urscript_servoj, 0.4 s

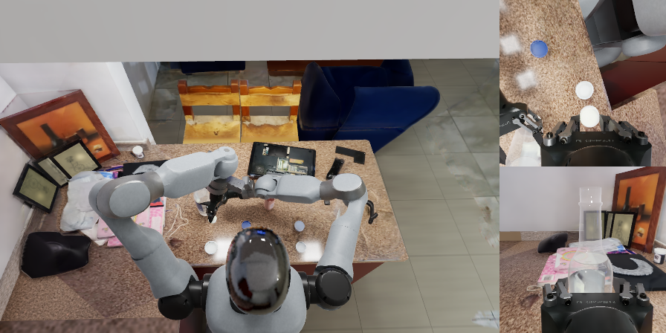R joints -157 -68 93 91 83 15 -20, 436 219 141, 0 97 -23, 100 0 0, 68. L joints 96 70 -66 -109 -61 29 79, 298 154 222, -23 19 -95, -91 31 28, 30. Camera -150 23 1272, 55 -2 -84, -3 -100 0
servoj([-2.7484, -1.1808, 1.6165, 1.5923, 1.4411, 0.2577, -0.3496]) # right
rq_move(85) # right
servoj([1.6788, 1.2194, -1.1593, -1.9101, -1.0631, 0.5017, 1.3875]) # left
rq_move(179) # left

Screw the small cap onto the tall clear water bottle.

rq_move(186) # right
servoj([1.4095, 1.3650, -0.9540, -1.7899, -1.3196, 0.5160, 1.4052]) # left
rq_move(255) # left
